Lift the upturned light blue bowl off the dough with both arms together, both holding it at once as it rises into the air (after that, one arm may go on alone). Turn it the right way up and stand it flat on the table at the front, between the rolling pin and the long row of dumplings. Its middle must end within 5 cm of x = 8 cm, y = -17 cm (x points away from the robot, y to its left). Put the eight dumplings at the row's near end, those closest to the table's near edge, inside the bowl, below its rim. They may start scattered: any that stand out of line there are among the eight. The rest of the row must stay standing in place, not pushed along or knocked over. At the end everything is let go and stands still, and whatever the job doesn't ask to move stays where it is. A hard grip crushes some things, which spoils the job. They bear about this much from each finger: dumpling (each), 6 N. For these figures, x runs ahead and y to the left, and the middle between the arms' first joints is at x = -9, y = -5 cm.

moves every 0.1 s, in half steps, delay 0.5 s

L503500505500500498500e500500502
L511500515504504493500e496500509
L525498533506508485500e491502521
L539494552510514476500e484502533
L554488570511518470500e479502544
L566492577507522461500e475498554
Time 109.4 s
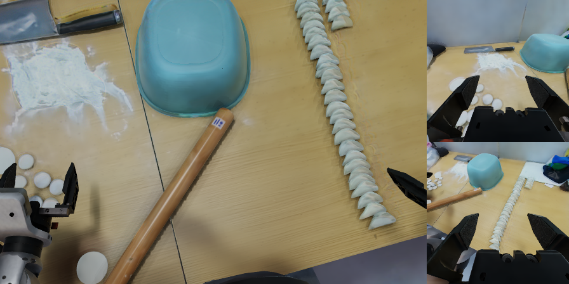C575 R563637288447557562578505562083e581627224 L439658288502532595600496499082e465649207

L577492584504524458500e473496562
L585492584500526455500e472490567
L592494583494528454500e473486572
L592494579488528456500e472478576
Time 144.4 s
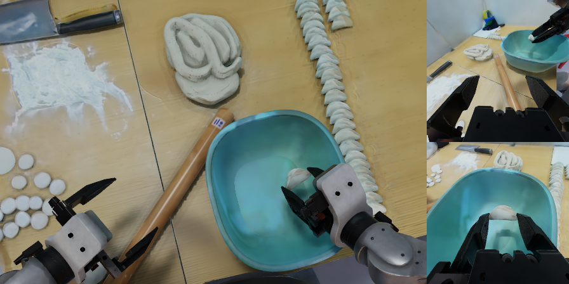C575 R529661282447557563580507560045e589604246 L477648270564546562566509425082e430595212

R480524497493492494500
R480524497493492494500
R478526499493492494500
R477526501493492494500
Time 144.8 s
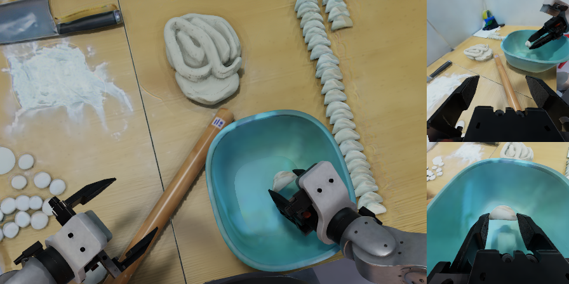C575 R524666281445561557576508565045e588611246 L477648270564546562566509425082e430595212

R480526499493492494500
R482526500493492494500
R479526501493492496500
R477524501493492496500
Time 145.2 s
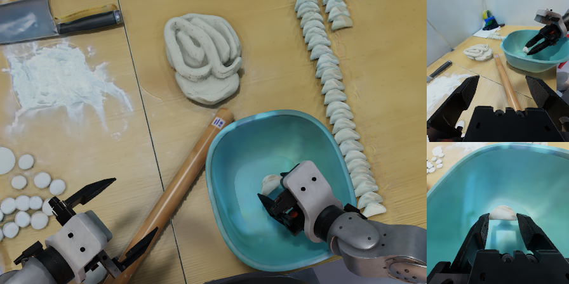C575 R520670281444565551573510568045e586617248 L477648270564546562566509425082e430595212

R485514501497496497519
R494504501499498498519
R497496505502500500511
R494494507
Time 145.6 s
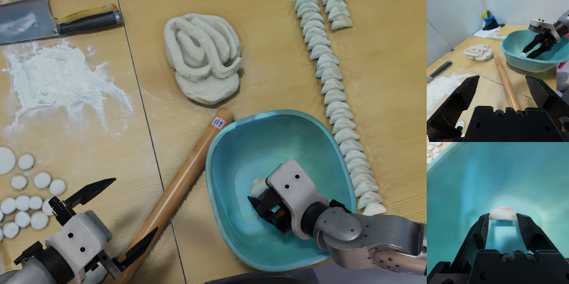C575 R517674280444568546570510570045e584621250 L477648270564546562566509425082e430595212

R494492507
R494492507
R509466512512506511500
R523440518520512519500
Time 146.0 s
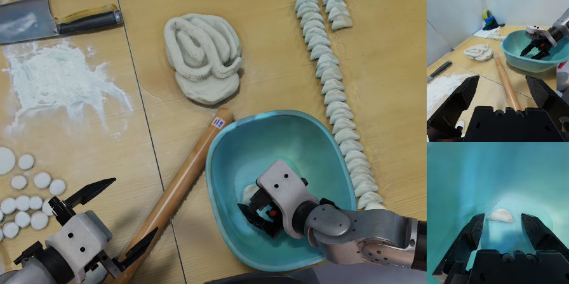C575 R515678279444571542569512572063e582624251 L477648270564546562566509425082e430595212

R538420521529516523500
R536410523535514525500
R542406522540510522500
R544404521543508520500
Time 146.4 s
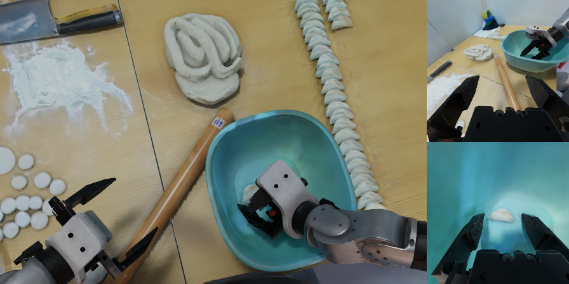C575 R516677279444571542569512571063e583623251 L477648270564546562566509425082e430595212

R549406518543504518500
R554408517545502517500
R571412521542496506500
R584414526539494501500e468422560
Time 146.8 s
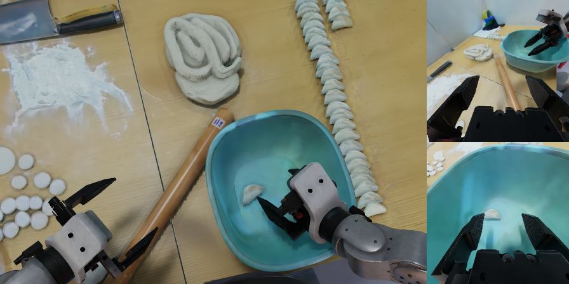C575 R525666282443557559575509565063e588611245 L477648270564546562566509425082e430595212

R564438523525492498500
R543464516512496501500
R530492503501498496500
R526500504499498494500
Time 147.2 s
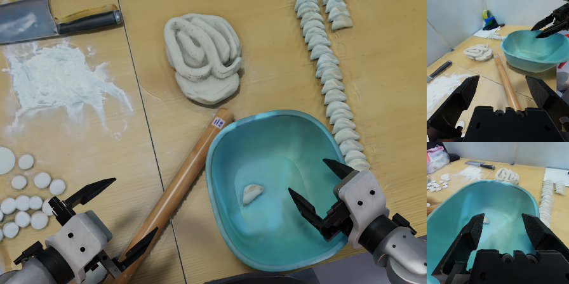C575 R534654283441542569576501564063e589599245 L477648270564546562566509425082e430595212

R524502503498498491500
R524504503498498491500
R522504501497498493500
R522504501497498493500
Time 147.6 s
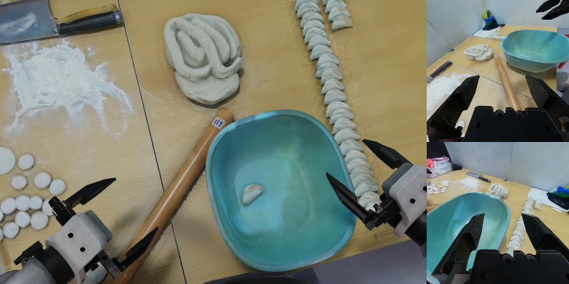C575 R544644287439532572573490567063e584589253 L477648270564546562566509425082e430595212

R518504500497498493500
R518504502497498493500
R518504500497500493500
R520504501498498491500
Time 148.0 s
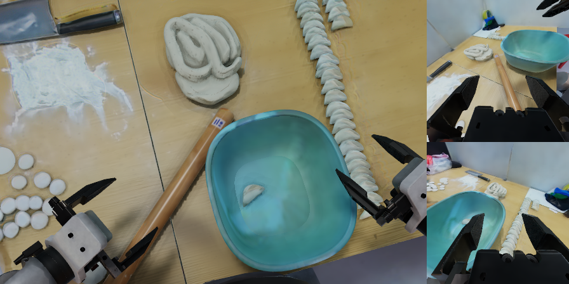C575 R547643288438533571572488568063e583587255 L477648270564546562566509425082e430595212

R518504500497498493500
R520504501497498493500
R518504502497500493500
R518504502498498491500
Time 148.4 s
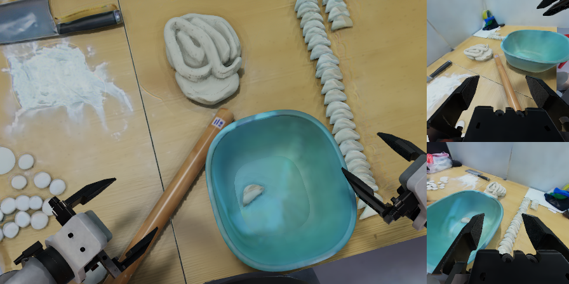C575 R549643289438535570571487569063e582587256 L477648270564546562566509425082e430595212

R518504502498498491500e499492494
R520504501498498491500e502492492
R521508499496502493500
R521516490491504494500
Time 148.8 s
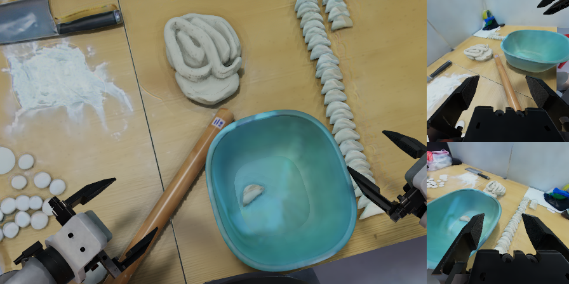C575 R550642289437536569570486570063e581586257 L477648270564546562566509425082e430595212

R514510495497502495500
R509506496
R509506496
R507506496
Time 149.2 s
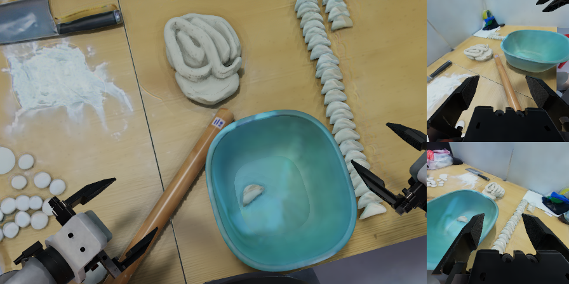C575 R551641291437536569568484571063e581585256 L477648270564546562566509425082e430595212

R507504497
R504504499
hold
hold
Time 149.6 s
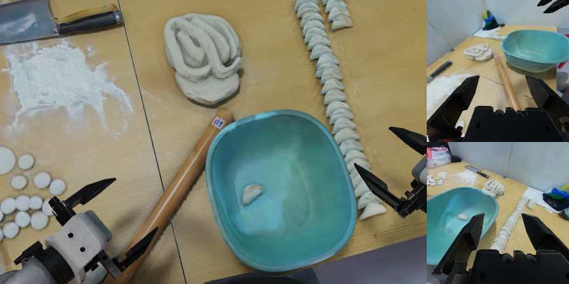C575 R552642290437537569569485571063e581585256 L477648270564546562566509425082e430595212

hold
R507508497498504500500e503504497
R522526493494516499500e513514487
R541552485490530500500e527530471
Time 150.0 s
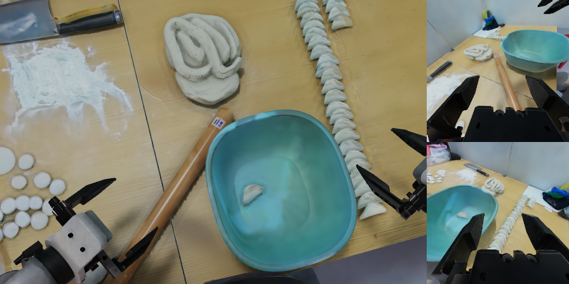C575 R553642290438538568569484571063e581585256 L477648270564546562566509425082e430595212

R554578471484542498500e535546455
R556600453476548498500e537558445
R547612437470550497500e530564441
R533612430469546499500e522566439
R513600433471538499500e513562445
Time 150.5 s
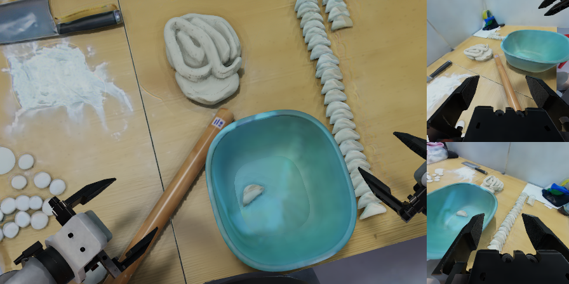C575 R555645289442540571572486568063e583587254 L477648270564546562566509425082e430595212

R503584435473528500500e507550454
R497554452480516499500e501532469
R496526474490506500500e499514485
R496510489
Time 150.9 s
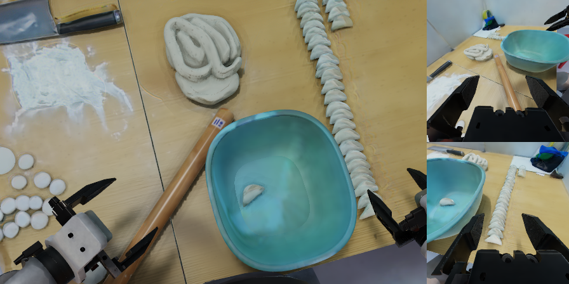C575 R564662281464550579589494544063e588597245 L477648270564546562566509425082e430595212

R495502495
R497500497
R497500497
R497500497
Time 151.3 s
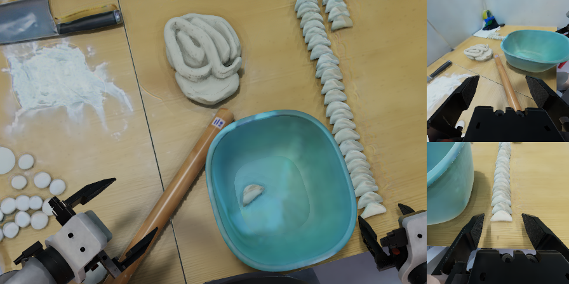C575 R565675271477561576595499530063e590605237 L477648270564546562566509425082e430595212

R497500497
hold
hold
hold
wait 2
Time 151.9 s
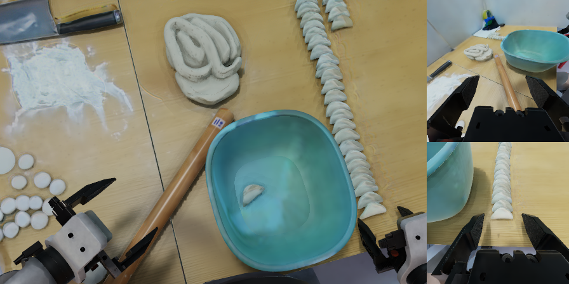C575 R565675271477561576595499530063e590606237 L477648270564546562566509425082e430595212

R499510506
R495520511
R496530516500498498500
R498530516
R501524513
R504518509
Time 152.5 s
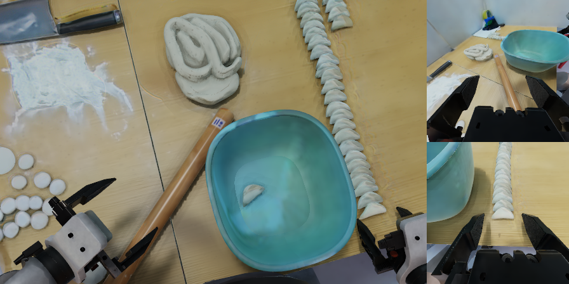C575 R564675271477561576596500530063e590606237 L477648270564546562566509425082e430595212

R505512505498500500477
R503506505500500500477
R503502505500500500487
R503500505
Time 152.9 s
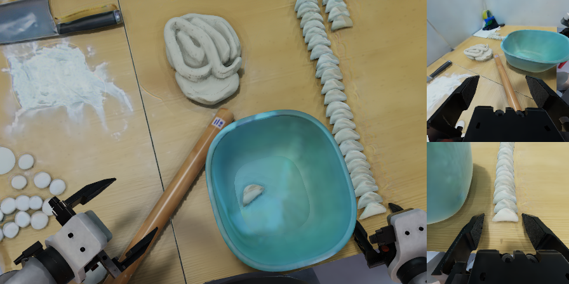C575 R563680273476561576595500530063e589610236 L477648270564546562566509425082e430595212

R505500503
R505500503
R506492499
R505482495
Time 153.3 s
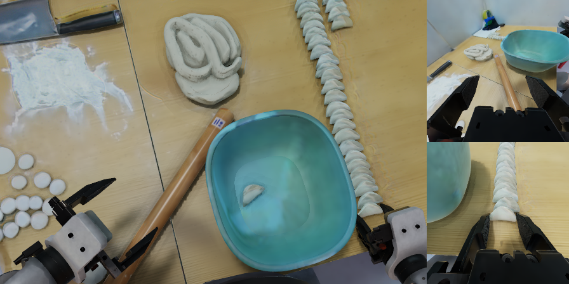C575 R563681273476561575595500531042e589611236 L477648270564546562566509425082e430595212

R500456498
R495434505
R485410538510498509500
R476398566517498516500
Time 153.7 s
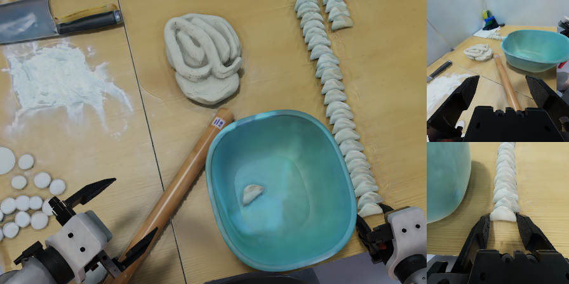C575 R563681273475561575595500531042e589610237 L477648270564546562566509425082e430595212

R481428555515500514500
R487464528508502510500
R492490506504502507500
R495494503
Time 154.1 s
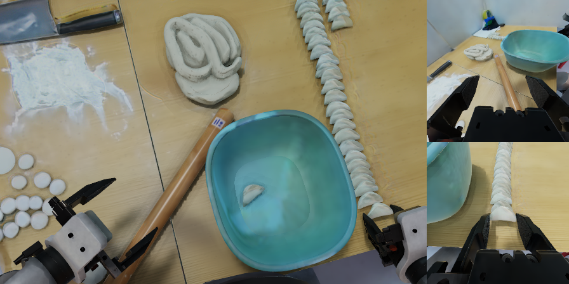C575 R565675273476563574595498532042e590604239 L477648270564546562566509425082e430595212

R497496503
R497496503
R497496503
hold
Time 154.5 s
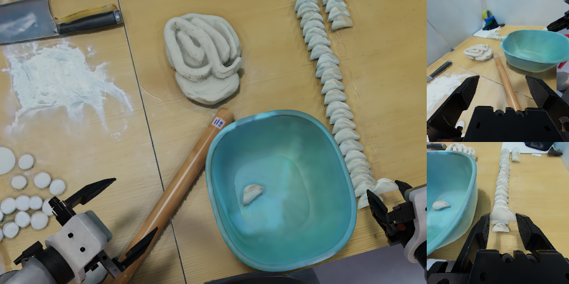C575 R563664280473557578595501532042e589597245 L477648270564546562566509425082e430595212

hold
hold
hold
R495482511502498500500
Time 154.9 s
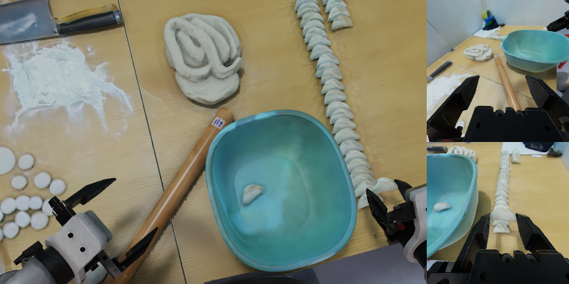C575 R562664281473556579595502532042e589597245 L477648270564546562566509425082e430595212

R490464524506496501500
R452442538507486504500
R418430545509480504500
R419452530505482505500
R442480513501490504500
R460498503498494501500
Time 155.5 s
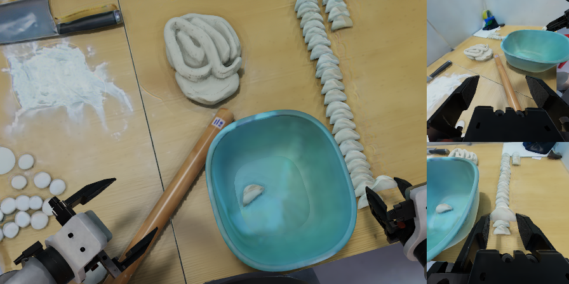C575 R562662282472555579595502533042e588596246 L477648270564546562566509425082e430595212

R463500502498494500500
R463500502498492500500
R463500502498492500500
R463500502500492500500
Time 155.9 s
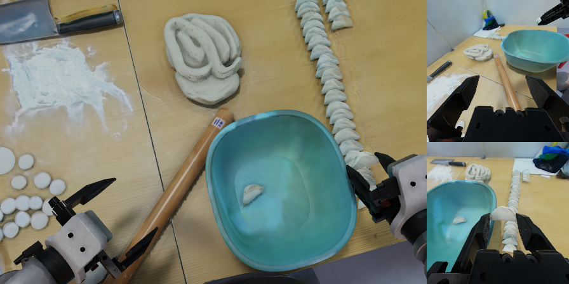C575 R550653288462551577591503542042e584589253 L477648270564546562566509425082e430595212

R463500502500492500500
R465506502498492500500
R465510502496490499500
R467516502494490499500
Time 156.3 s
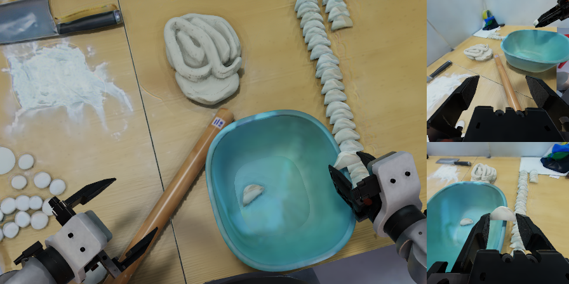C575 R545653288460553575589503545042e585590252 L477648270564546562566509425082e430595212

R467518502494488499500
R467518501494488499500
R467518501494490499500
R467516501497490497500
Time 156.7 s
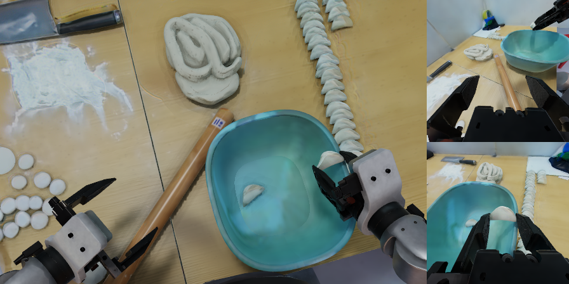C575 R539654288457554573587504548042e586593251 L477648270564546562566509425082e430595212

R467516501496488499500
R479510501497492497500
R483514502497492497500
R483518502497494497500
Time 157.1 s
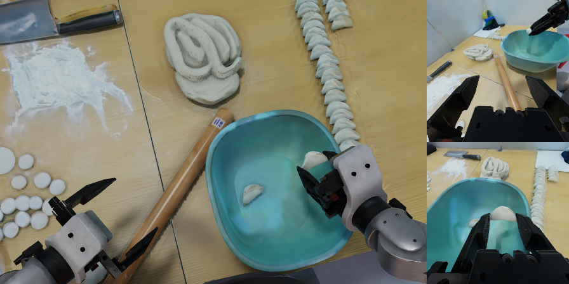C575 R534657288454557569585506552042e587598250 L477648270564546562566509425082e430595212

R479524503494492499500
R479528501493492496500
R483526502495492497500
R483526502495494497500
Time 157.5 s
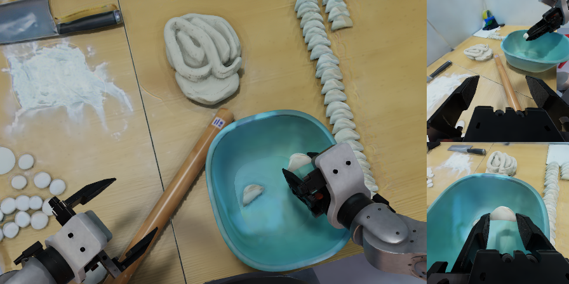C575 R530660288451559564583507556042e588604249 L477648270564546562566509425082e430595212

R485528503495494497500
R481528504495494497500
R483528504493494496500
R483528504493494496500
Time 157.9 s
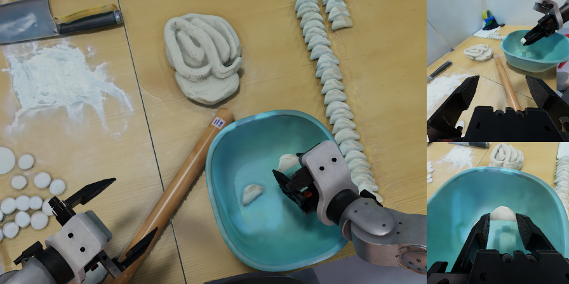C575 R526664288449561561580508559042e587609250 L477648270564546562566509425082e430595212

R483528504495494497500
R483528504495494497500
R483524504495494497500
R488514506499496498522
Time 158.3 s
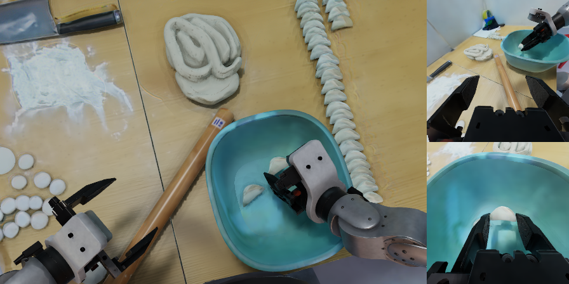C575 R523670288449565556579510561042e586616251 L477648270564546562566509425082e430595212

R493504504500498498522
R497496505502498500513
R494494507
R494492507
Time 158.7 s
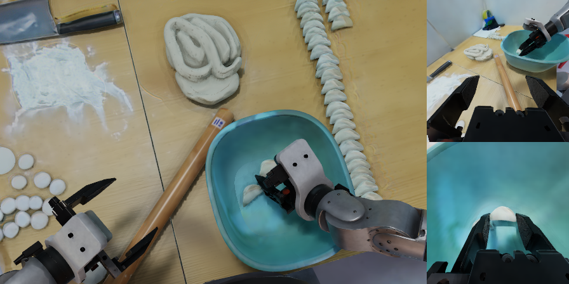C575 R520676288449569551577511563042e584620253 L477648270564546562566509425082e430595212

R496492507
R497492505
R506454501514506509500
R515414495527512517500
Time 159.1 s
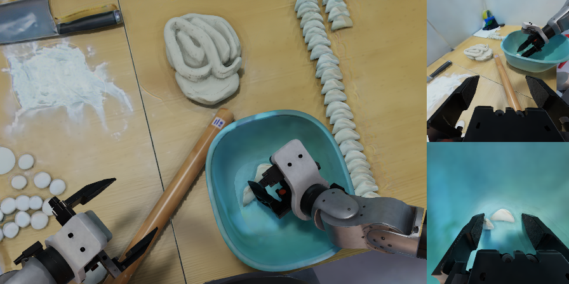C575 R520677288449570550577511563063e583621253 L477648270564546562566509425082e430595212

R532388495539514519500
R537380500546512523500
R556394505549506518500
R568404508552500514500
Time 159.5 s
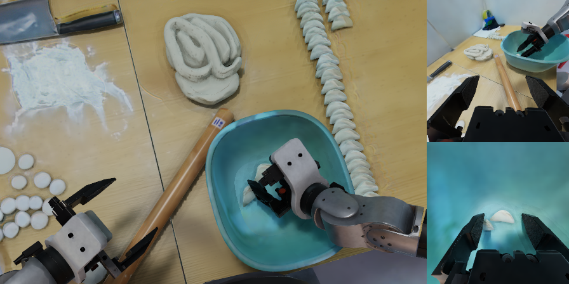C575 R520676288448569551577512563063e584618252 L477648270564546562566509425082e430595212

R555432511541496510500
R537454509527494506500
R529474507516496502500
R533486499511498496500
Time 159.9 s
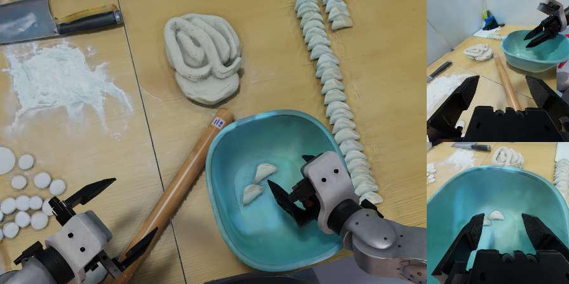C575 R530660286449553568581505558063e588607247 L477648270564546562566509425082e430595212

R535488500509498496500
R535490498507498496500
R537492498508498494500
R538494496506498493500
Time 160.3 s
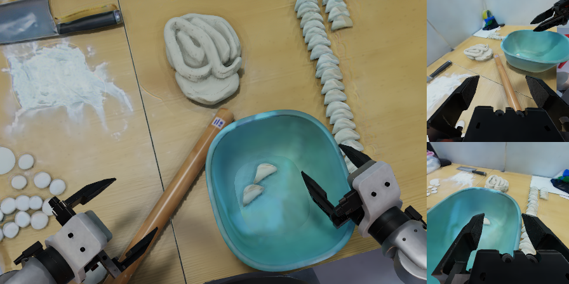C575 R538651288447538576580495559063e588596248 L477648270564546562566509425082e430595212

R528498496503498495500
R528500496499498494500
R532500495498498491500
R540502495497498487500
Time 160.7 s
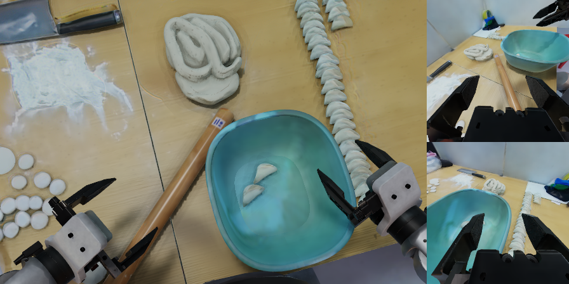C575 R543649289446535576579491560063e587593249 L477648270564546562566509425082e430595212

R540500497499498487500
R539502499498500489500
R535502498498500489500
R533502498496500489500
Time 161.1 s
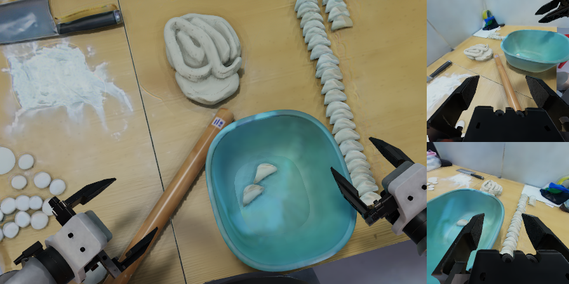C575 R547647289445534576577487562063e586591251 L477648270564546562566509425082e430595212

R532502495496500489500
R532504495496500491500
R530504497496500491500
R528504496496500491500
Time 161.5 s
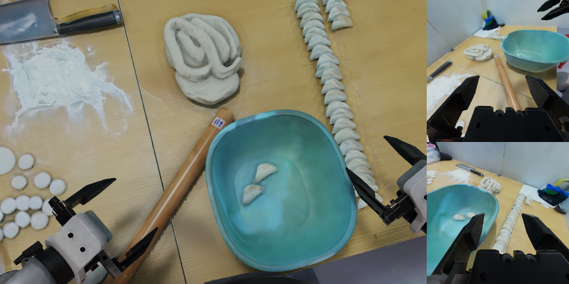C575 R552646289445536576576483563063e584589253 L477648270564546562566509425082e430595212

R526504496498500491500
R522506495497502493500
R522506495496502493500
R522508495496502493500
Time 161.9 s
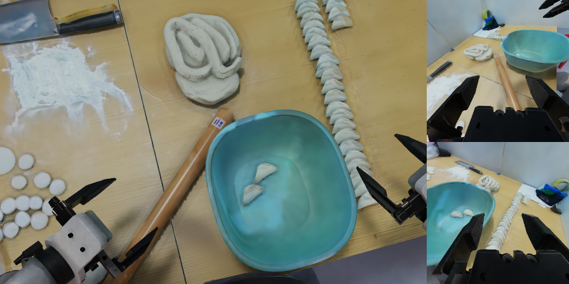C575 R555645289445538575574480564063e583587255 L477648270564546562566509425082e430595212

R524506495496500491500
R524506495496500491500
R524506495494500490500
R523506497496502491500
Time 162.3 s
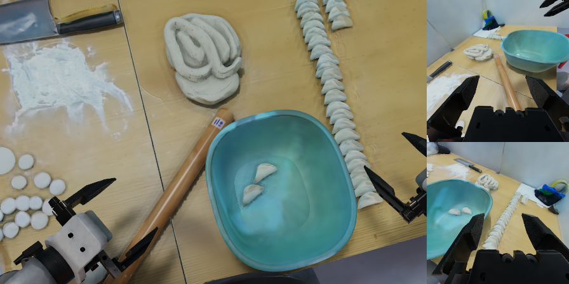C575 R557645289445539574573479565063e582587255 L477648270564546562566509425082e430595212

R523506497496502491500e501494494
R524506495496502491500e502494492
R528510492494502490500
R532516487490502489500
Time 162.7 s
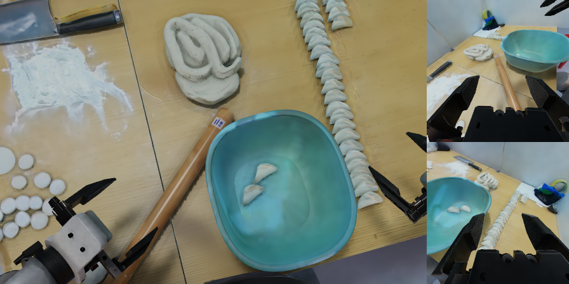C575 R559644290445541573572478566063e582586256 L477648270564546562566509425082e430595212

R526508494494502490500
R520506494496502493500
R515506495496502493500
R514506495497502495500
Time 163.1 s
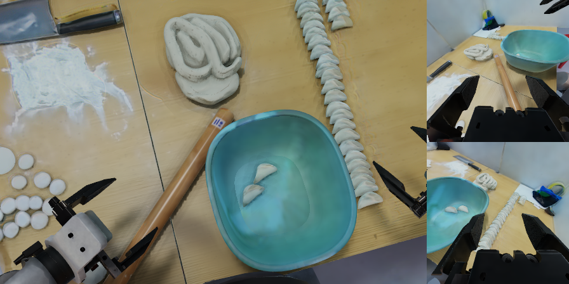C575 R560643291445541573571476566063e582585255 L477648270564546562566509425082e430595212

R514506495497502495500
R514506493497502495500
R512506494
R507504497
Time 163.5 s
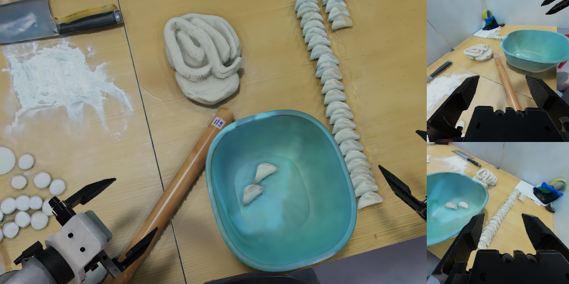C575 R562644290446543572570476567063e581585255 L477648270564546562566509425082e430595212

R504502499
hold
hold
hold
